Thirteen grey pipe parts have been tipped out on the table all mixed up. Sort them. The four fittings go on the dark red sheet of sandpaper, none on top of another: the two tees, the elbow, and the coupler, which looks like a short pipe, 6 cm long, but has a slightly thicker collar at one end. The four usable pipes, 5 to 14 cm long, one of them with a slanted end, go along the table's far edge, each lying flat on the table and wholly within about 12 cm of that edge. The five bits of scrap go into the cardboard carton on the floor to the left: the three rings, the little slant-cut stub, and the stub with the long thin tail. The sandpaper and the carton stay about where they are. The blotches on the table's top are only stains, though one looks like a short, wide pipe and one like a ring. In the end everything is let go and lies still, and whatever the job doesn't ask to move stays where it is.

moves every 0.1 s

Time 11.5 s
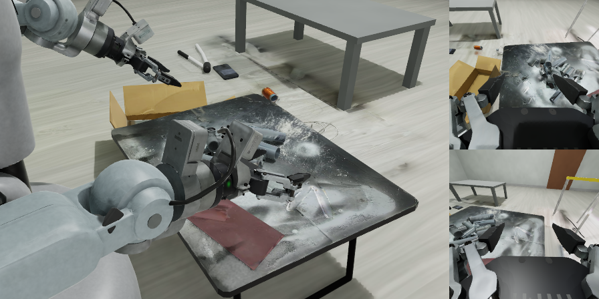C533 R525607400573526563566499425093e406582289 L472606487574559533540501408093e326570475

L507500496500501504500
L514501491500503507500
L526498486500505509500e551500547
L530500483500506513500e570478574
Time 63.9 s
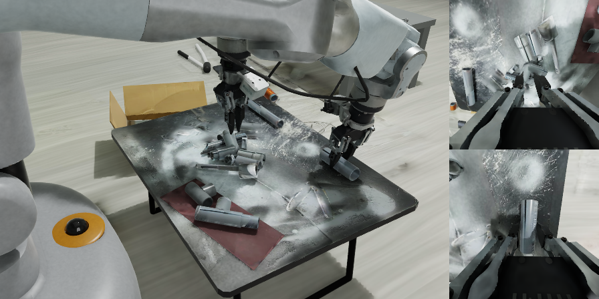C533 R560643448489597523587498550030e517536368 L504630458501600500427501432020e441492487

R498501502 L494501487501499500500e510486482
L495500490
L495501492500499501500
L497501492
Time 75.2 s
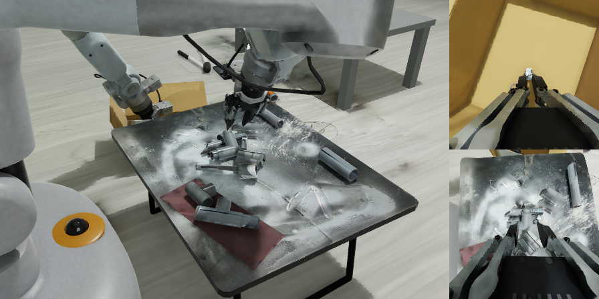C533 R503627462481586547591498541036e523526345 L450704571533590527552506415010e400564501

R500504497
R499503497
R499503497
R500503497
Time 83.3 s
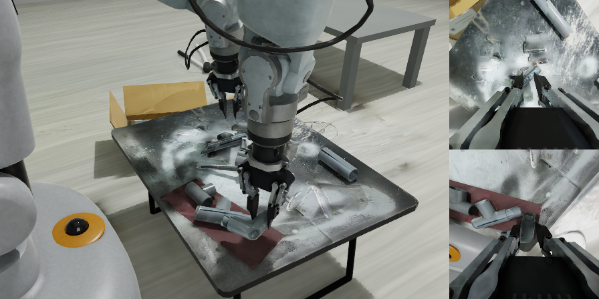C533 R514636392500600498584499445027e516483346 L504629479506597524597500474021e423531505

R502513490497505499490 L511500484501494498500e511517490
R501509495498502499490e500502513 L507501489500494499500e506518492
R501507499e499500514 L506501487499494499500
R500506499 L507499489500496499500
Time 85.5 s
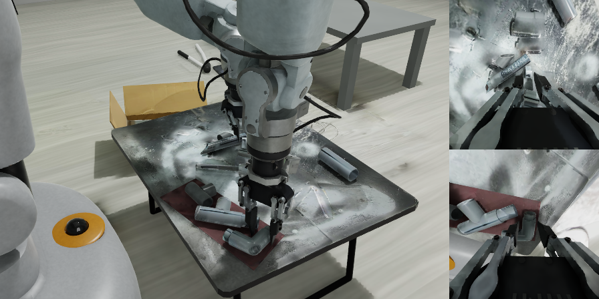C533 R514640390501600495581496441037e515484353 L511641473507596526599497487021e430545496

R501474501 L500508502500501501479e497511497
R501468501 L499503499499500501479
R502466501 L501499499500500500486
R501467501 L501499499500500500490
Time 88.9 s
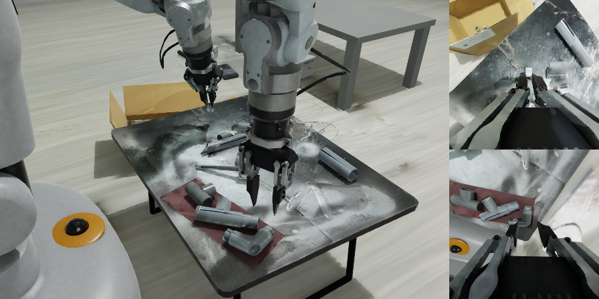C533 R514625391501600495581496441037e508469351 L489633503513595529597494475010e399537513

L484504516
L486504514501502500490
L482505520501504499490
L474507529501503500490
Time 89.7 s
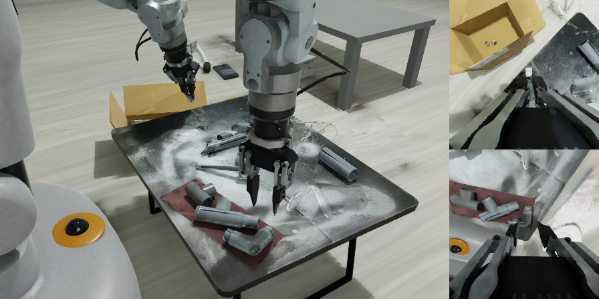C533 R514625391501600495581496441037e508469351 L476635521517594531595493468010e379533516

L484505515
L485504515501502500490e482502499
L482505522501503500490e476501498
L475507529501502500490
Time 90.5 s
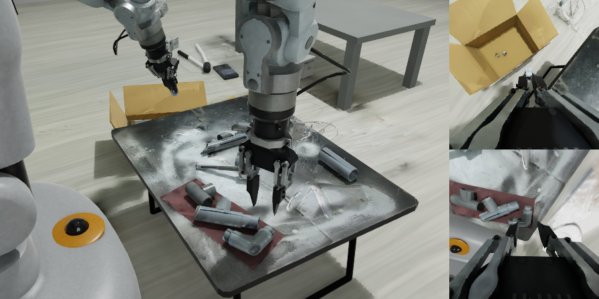C533 R514625391501600495581496441037e508469351 L463639538521592532592493461010e364531515

L484508518
L484511516501502501490
L485515521501504500490
L476518529502503500490
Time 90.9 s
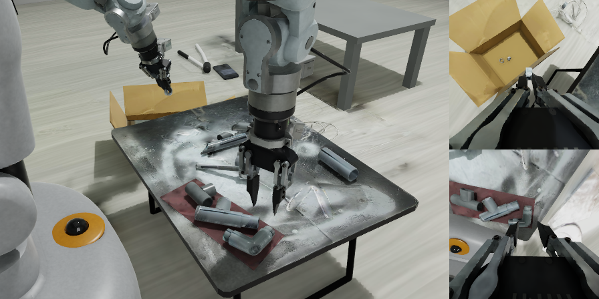C533 R514625391501600495581496441037e508469351 L457643546524591533590492457010e359530514

L483512518
L486514516501502501490
L487519520501503500490
L480525526502503501490e495508497
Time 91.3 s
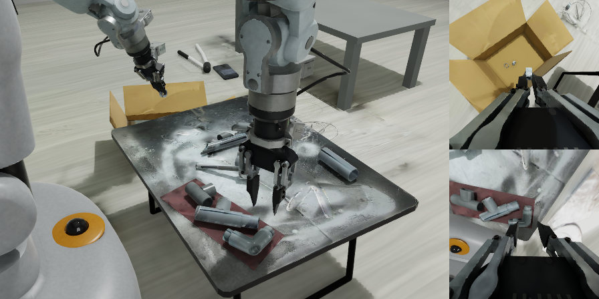C533 R514625391501600495581496441037e508469351 L452649554526590534588493453010e357530513

L485516517e496507498
R500501509502499499540 L489517515501501500490
R499502518505498498540 L492522519501503499490
R497503522505497498533 L485529523502503500490
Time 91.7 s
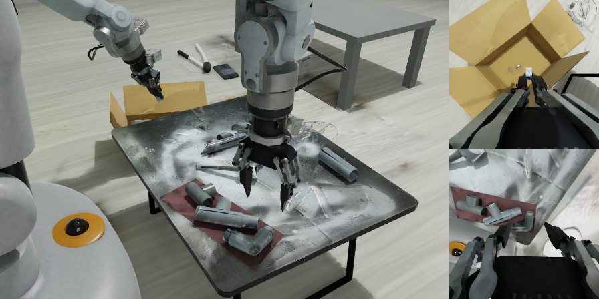C533 R514625395503600499582497442071e508470352 L448657561528589535586493449010e358533513

R497503512503498499514 L488519515
R498503518505497498505 L491521512501502501490
R497504528507496497500 L495527514501504500490
R495505535508496497500 L489534518502503500490
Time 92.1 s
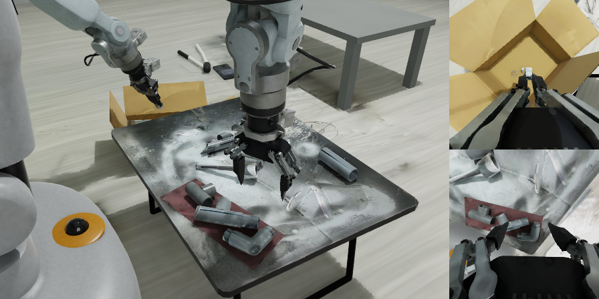C533 R514626405506599508584499446080e509472353 L446666567530588535584493446010e361537513

R496503521505497498500e509513494 L489522514
R497503521505497498500e510515491 L492523511502501501490
R496504529507497498500 L497529512502503500490
R496505536508496497500 L495537512502503501490
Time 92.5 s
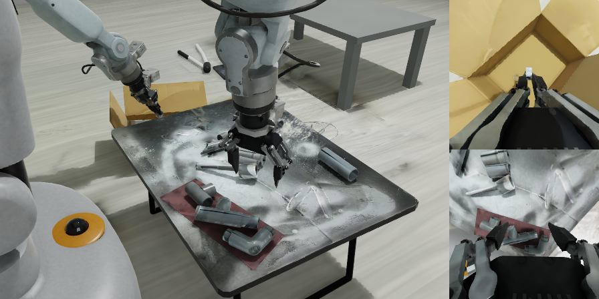C533 R512628416509598518587501450080e512477353 L445677571532587537582494443010e366544512

R499503522505498497500 L492522511e507518495
R498503522505498497500e506513500 L494522509502502501490e507520494
R498504529507497496500e508518501 L499529510502502499490
R496505535508496496500 L498537510502502500490
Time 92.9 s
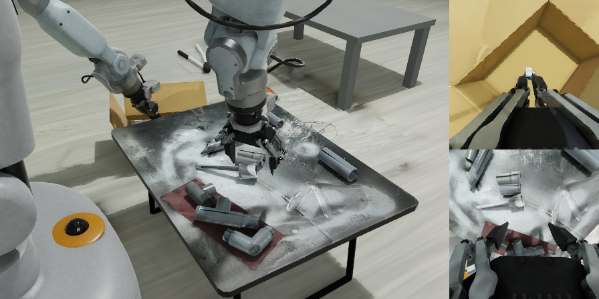C533 R511629427514595527589500454080e514482355 L445688574534586538580495440010e372553509

R499503521505498498500 L496523509
R498503523505498497500e505514503 L494520510502501501490
R500503530507497496500 L497523509502502500490
R496504530507497497500 L497526505
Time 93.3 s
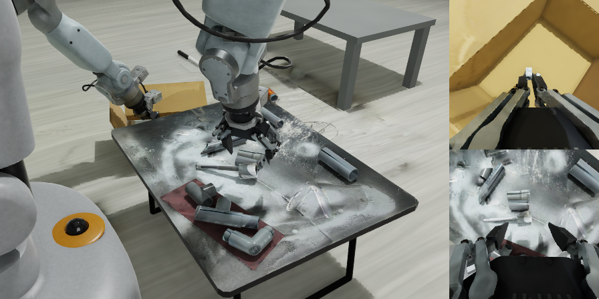C533 R510630437517592536591500458080e516487358 L446697576535585538578495438010e379562505

R499503522505498497500 L496518507501501501490
R499502518504498498500e505516500 L495511508
R500502516503499498500e506516497 L495508505
R500502513503500498500 L497507501
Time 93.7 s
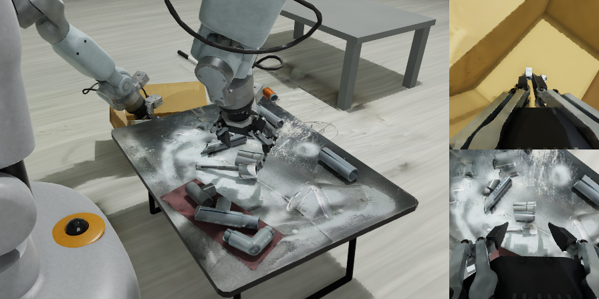C533 R510631444519589541592499460080e517492359 L445701579535585539578496437010e384567502

R500501512503499498500 L497506500
R501501509 L497505500
R501501509502499499500e504511497 L498505500
R501501509e504512496 L498505499
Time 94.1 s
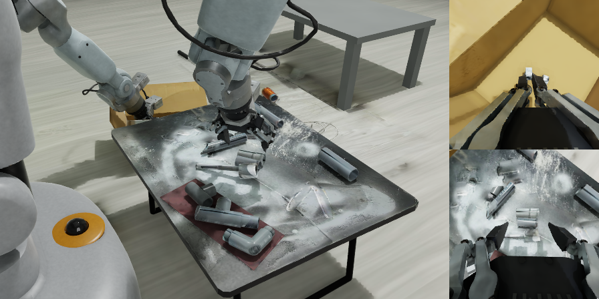C533 R509632448519587544593499462080e518495360 L445702579535585539578497437010e386569500

R500502507502500499500 L498505499
R502501508 L498504499
R501501504 L498503499
R501500502 L499503498
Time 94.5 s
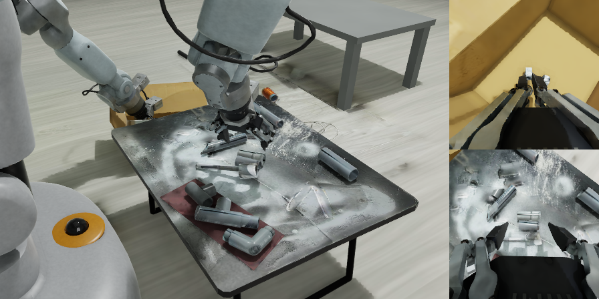C533 R509632450520587546593499462080e518497360 L445703580535585539578497438010e387570499

L499502498
L499502498
L499502498
L499502498
L499502498
hold
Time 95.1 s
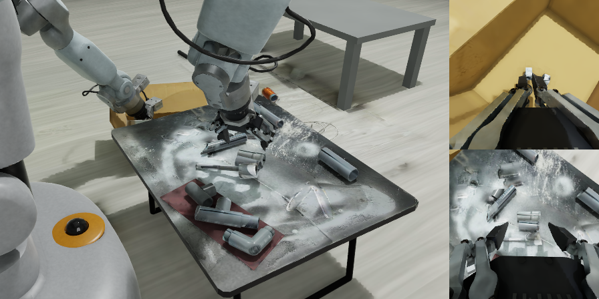C533 R509632450520587546593499462080e518498360 L445704579535585539578497437010e387570499

hold
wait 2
R503510505501500502500 L500500500500501500514
R506520510502500504500 L500499500500501500512
R507523511501500503500 L499499501501500500510
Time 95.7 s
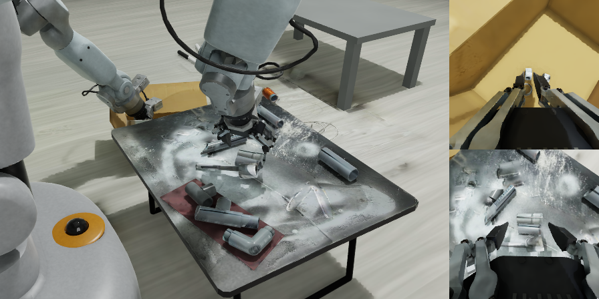C533 R511637453517586547593502462080e519502361 L445704579535585539578497437019e386569500

R507522510e504526502
R504518509e504525500 L503485499500501501500
R503514507 L505471498499502502500
R503506504501501500462 L511463495498504503500
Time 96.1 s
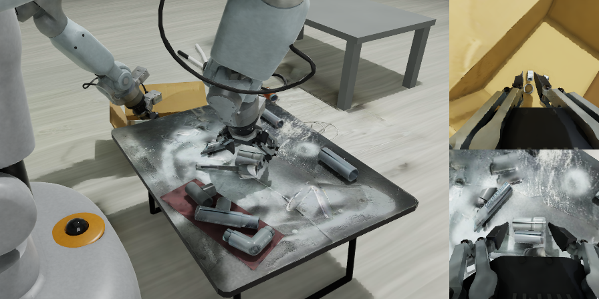C533 R512643456517586547592503462076e520510362 L444696580532587538577500436021e382562505

R500501502500500500462 L514466487497506504500
R499500501500500500471 L516466485497507504500
R500499500500500500482e502505494 L510477492498504503500
R500499500500500500482e502506492 L510477491498504503500
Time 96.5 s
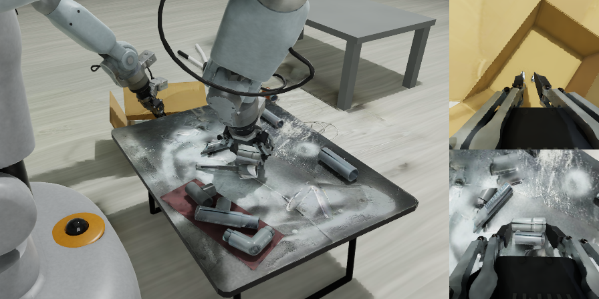C533 R512643456517586547592502462061e520511362 L448685576529590533572502431021e377551510

R499500500500500501482 L509472487498505504500
L512464489498505503500e486479507
L509478491499504502500
R500500499 L512478490499504502500
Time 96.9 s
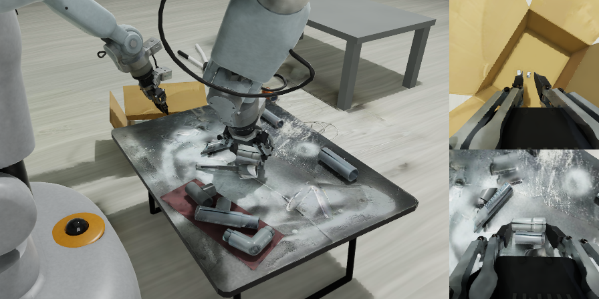C533 R512643456517586547593503462061e521511361 L450675572526592529568504427021e373544513

R500499500 L511472486498505504500
L514464486498506503500
Re502506494 L510478490498504502500
R500496499e502504492 L510479489498504503500
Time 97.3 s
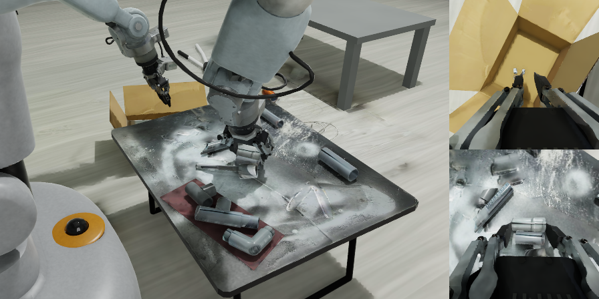C533 R512643456516587547593503462061e521512360 L453665567522595524563505422021e371538514

R500491499 L509473485497506505500
R500488501 L515466483497508504500
R501490501 L510478490499505503500e505483504
R501480500 L512473484498506504500e517464507
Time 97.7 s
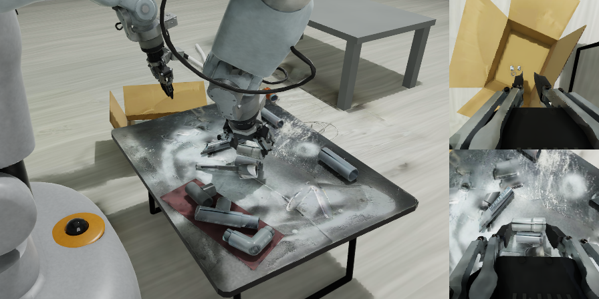C533 R512639456516587547592503462061e521510358 L457655561517597518556506417021e374530515

R500467500 L513462474496510507500
R501474503e501490487 L519458475496510506500
R500490502e501501492 L512467480497508505500e538444497
R499501498 L504476485498506505500
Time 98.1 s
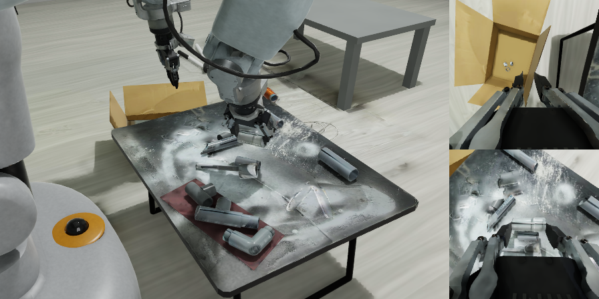C533 R512632456516586547592503462061e521506354 L463641551511599510545504411021e387509516

R499500500 L503482490499505503500
L505486489498504502500
L503489489498503502500e521476492
L504489491499503502500e519479492
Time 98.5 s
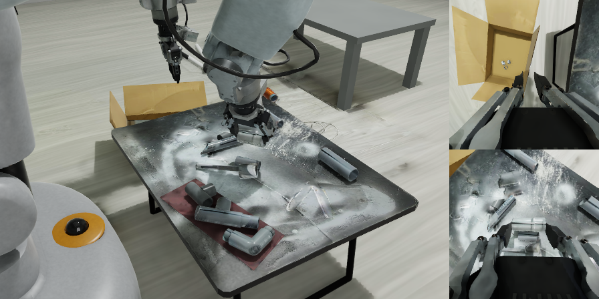C533 R512632456516586547593503462061e521507354 L465635546509599507540503408021e395499514

L502491494500502502500
L502493495499502501500
L502494494e514486493
L502494496500501501500e517484491
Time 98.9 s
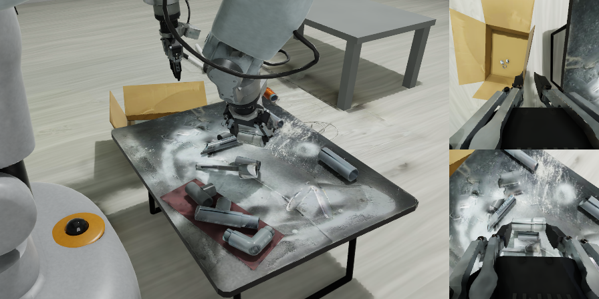C533 R512632456516587547593503462061e521507354 L466633544507600505538502408021e400494512

L502494496500502501500
L502495495
L500497497500501501500e515489492
L500499498e515490492
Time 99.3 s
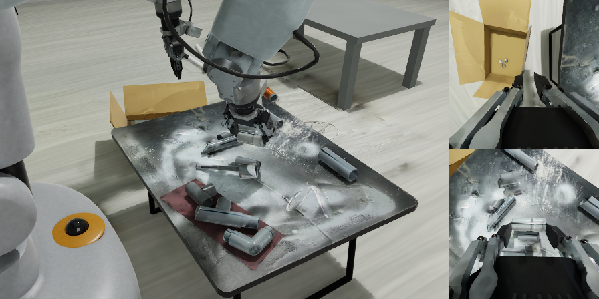C533 R512632456516587547593503462061e521507354 L467631542506600505537502407021e404490509

hold
hold
hold
hold
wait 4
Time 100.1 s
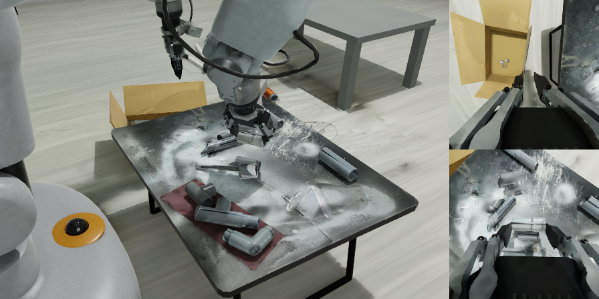C533 R512632456516587547593503462061e521507354 L467631542506600505536503407021e405489508

R491500491499503501490 L504500488500499499519
R482500481498506502490 L508499476500499498519
R473500477497508503490 L512500466500500498514
R471499476497509503490 L514500463500499498505e517485488
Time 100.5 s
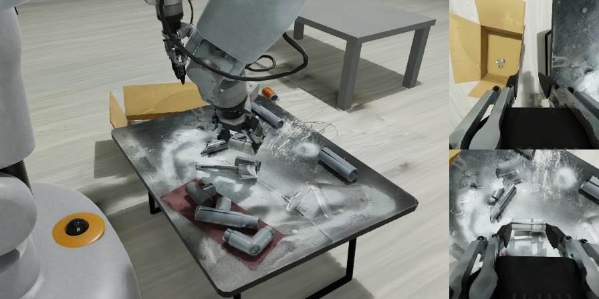C533 R506632449519589542588503453061e522507352 L470631533509599506539502408039e406487507

R471498477497507503490e502509490 L513499463500499498500e520484486
R471500476497507503490e503512490 L509499467501500499500
R471500476497509503490 L509501465501499499500
R471500476497508502490 L512501463500500498500
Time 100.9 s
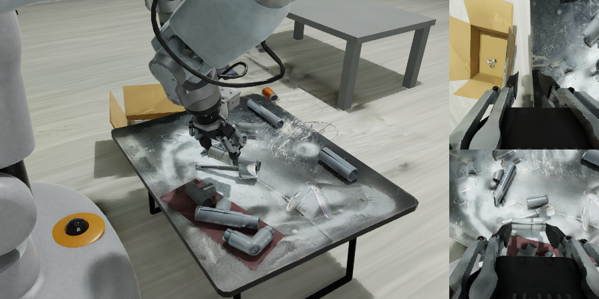C533 R496632438522591535581503442061e522511349 L475631520511599508541503409040e411483503

R472500476497508502490 L513499463500500497500
R471500475497509502490e501515497 L512499464
R471500477497508502490e501518497 L512500463500500498500
R471503478497509503490 L513500464500499497500e500507504
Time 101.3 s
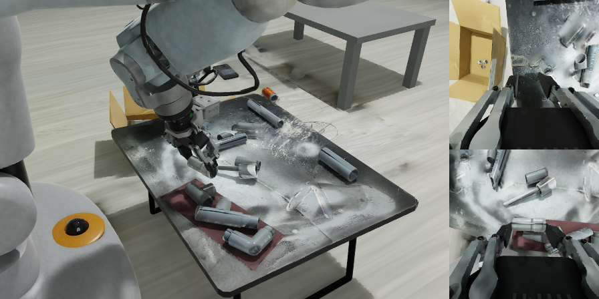C533 R486632428524593528572502431061e523516349 L480630507515598510543502410040e415481501

R475505478497511502490 L511500463500499498500e497512507
R475506480497510502490 L512501462500499498500
R479512484497508502490 L513500462500499498500
R484518488497507501490 L512501462500500498500e503516505
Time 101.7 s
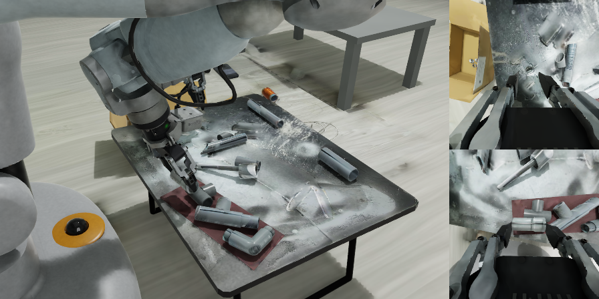C533 R477635421526594520561500421061e522522353 L485630494518598512546502411040e416485502

R488520489497507500490 L512501464500500498500e498521510
R494517494498504500490 L511501463499499498500
R498513498 L513499464499499497500
R501510500 L511500468e504520505
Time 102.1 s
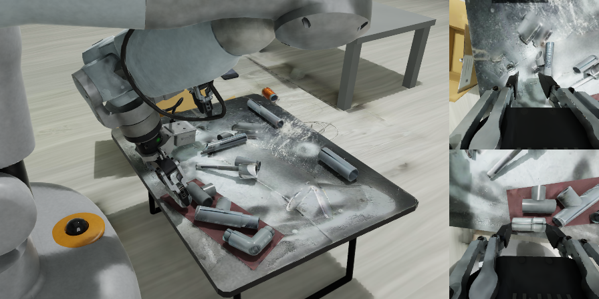C533 R475641419527595517558498418061e521527356 L490630481521597512547501412040e418490503

R500508500 L506501477500500499500e497525510
R500504501 L505501480
R500502501 L506500482
L506500485500500499500e500518505
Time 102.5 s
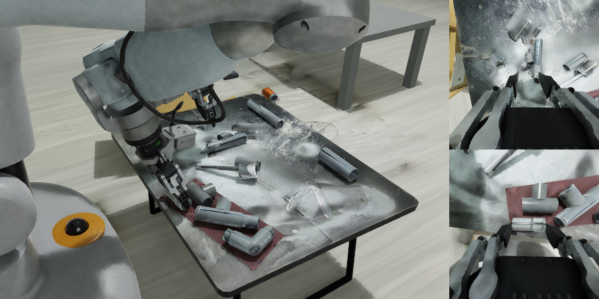C533 R475643419527595517558498418061e521528356 L492630474522597513548501412040e419497505

L505500488e495522508
L503501488
L504499490500500499500
L503500491e497515504
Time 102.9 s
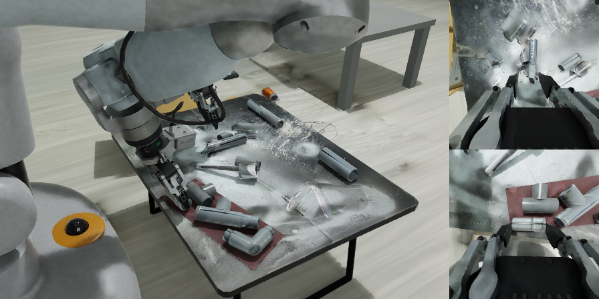C533 R475643419527595517558498418061e521528357 L493629471523596514549501413040e418502507

L503501490e495519506
Re500495504 L502501490499500499500
Re500495504 L502499494
L501500497
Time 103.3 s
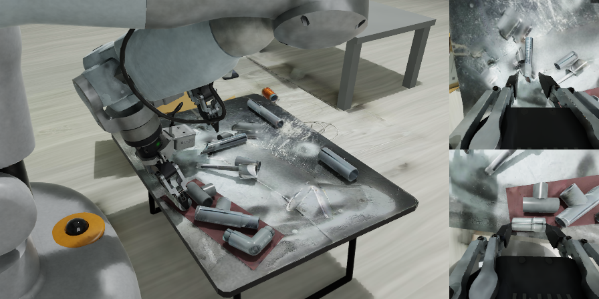C533 R475643419526595517558499418061e521527358 L494630468523596513549500413040e418506508

hold
hold
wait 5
R500500500500501500514 L503511501
R500499500500501500512 L506522501
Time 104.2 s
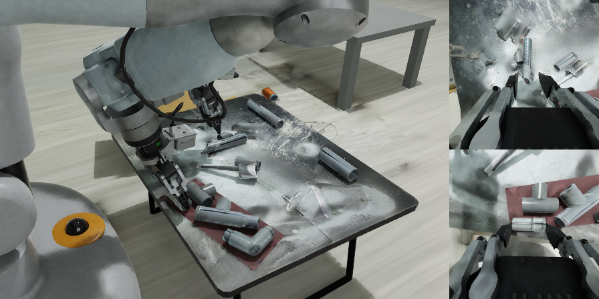C533 R475643419527595517557498418065e521527358 L495632468524596513548500413040e419509508

R500499500500500500509 L505527503e503527501
L504526504e499530502
R499492500 L503520503
R498484499 L503515503
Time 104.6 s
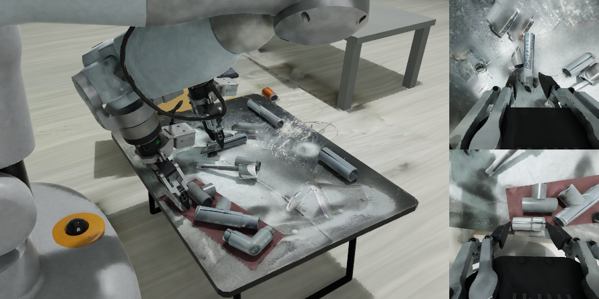C533 R475641419527595516557498418072e521526358 L497642469524596513549500413040e420518507

R497474498 L503507501499500500466
R496469497 L500503501500500500466
R495466498 L499500501500500500476e495508503
R495467498 L499500500500500501487e494509503
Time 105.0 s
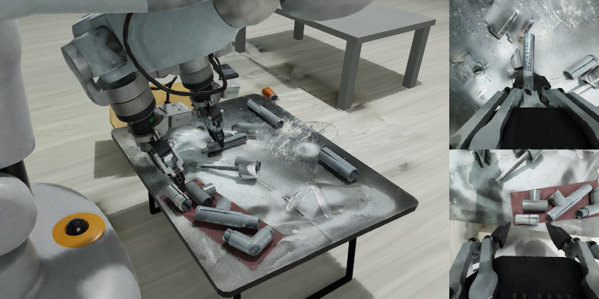C533 R473629417527595516557498418072e522520356 L498643469524596513549500413020e420520508

R497479499 L499500499499500501487
R499492500 L500500499500501500487
hold
L499492500
